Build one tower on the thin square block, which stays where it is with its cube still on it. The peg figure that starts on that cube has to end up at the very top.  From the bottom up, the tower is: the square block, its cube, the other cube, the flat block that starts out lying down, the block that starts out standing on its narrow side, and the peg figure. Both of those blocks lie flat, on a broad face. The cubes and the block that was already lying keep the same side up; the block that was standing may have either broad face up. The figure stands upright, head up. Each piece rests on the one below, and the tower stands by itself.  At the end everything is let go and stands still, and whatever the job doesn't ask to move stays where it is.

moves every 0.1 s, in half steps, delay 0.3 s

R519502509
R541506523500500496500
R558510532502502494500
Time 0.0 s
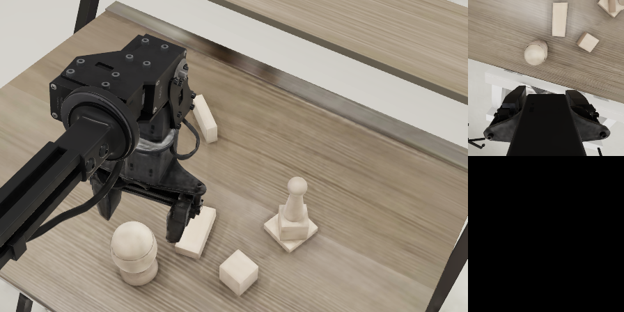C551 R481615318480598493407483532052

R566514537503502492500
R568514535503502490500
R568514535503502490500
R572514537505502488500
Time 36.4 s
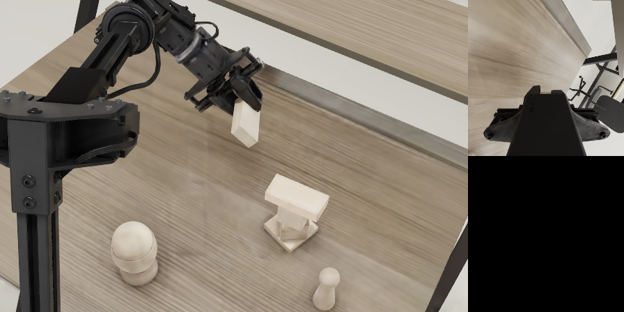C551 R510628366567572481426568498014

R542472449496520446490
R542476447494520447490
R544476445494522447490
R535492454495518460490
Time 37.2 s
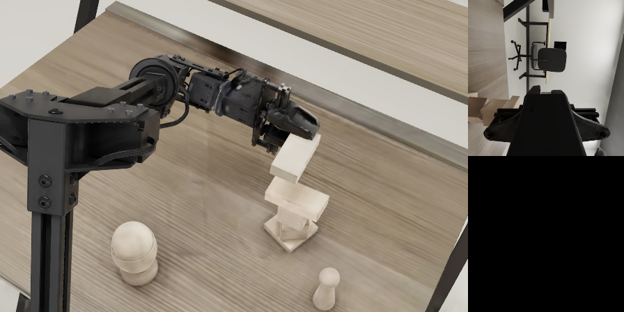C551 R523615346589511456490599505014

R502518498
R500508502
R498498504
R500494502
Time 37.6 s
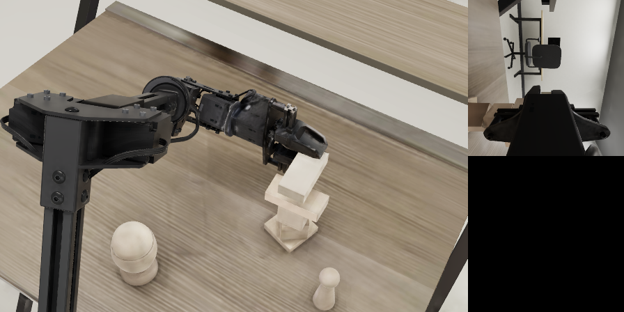C551 R524619344588507454495600505014

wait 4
R502504500
R502510500502500502490
R502514498
R502514496
R502516498
R502518498
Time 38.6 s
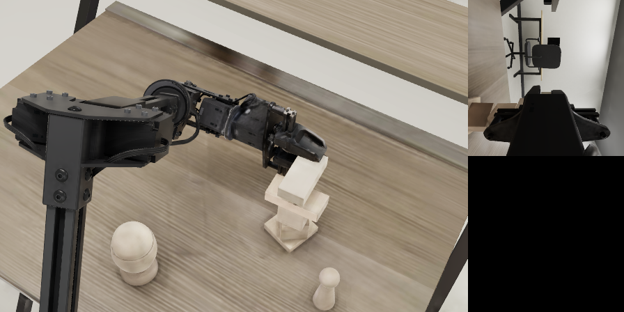C551 R524620344588506454495600504014

R502516498
R502514498
R502514498
R502514498
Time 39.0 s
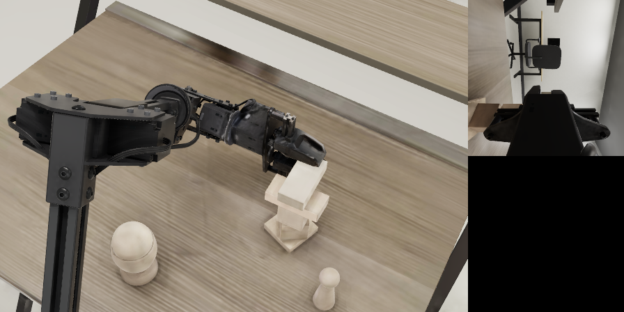C551 R524622344589506454495600504014

R502512500
R502512500502502500490
R502512500
R502512498
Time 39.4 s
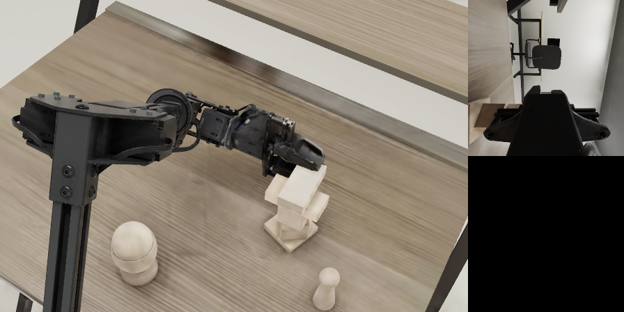C551 R525624344589506454496600504014

R502510498
R502512498
R502514498
R500512498
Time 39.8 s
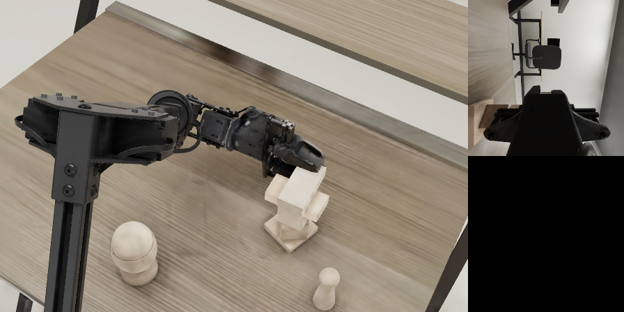C551 R525625344589505454496600504014

R500500500500500500490
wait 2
R500504498
R500504498500502500519
R500502500500500500519
R500502500500500500515
hold
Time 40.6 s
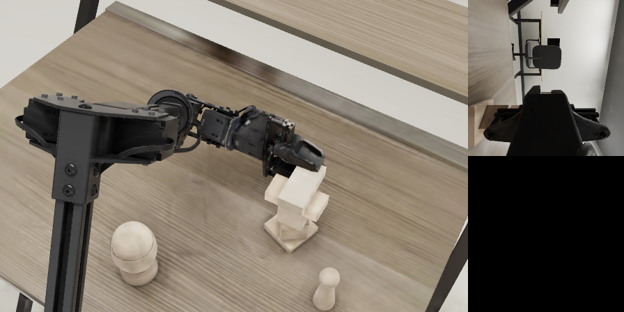C551 R525625344589505454496600505015

hold
hold
R503500516
R506498534498502498500
